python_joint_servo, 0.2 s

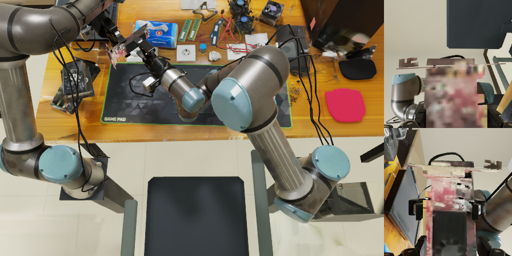R joints 138 -47 107 -240 -96 90, 428 204 251, 75 66 0, 0 0 100, 66. L joints 78 -52 79 -26 -143 90, 423 249 244, -75 -66 0, 0 0 -100, 76. Camera -254 5 1121, 38 1 -92, 0 -100 -1
right.servo_j([2.404, -0.824, 1.874, -4.189, -1.679, 1.573])
right.gripper.move(0.066)
left.servo_j([1.362, -0.912, 1.379, -0.460, -2.499, 1.572])
left.gripper.move(0.076)

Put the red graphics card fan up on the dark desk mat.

right.servo_j([2.401, -0.807, 1.839, -4.168, -1.676, 1.573])
left.gripper.move(0.036)
